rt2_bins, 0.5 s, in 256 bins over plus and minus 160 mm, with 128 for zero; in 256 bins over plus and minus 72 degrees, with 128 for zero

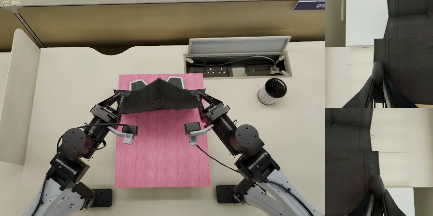R 276 -107 416, 84 54 0, -1 2 100, 11. L 278 119 423, 83 -55 1, 2 1 -100, 12. Camera 9 8 1126, 31 -1 -95, -3 -100 0

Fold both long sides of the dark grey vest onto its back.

0 31 130 39 129 143 128 255 31 130 39 127 142 128 255
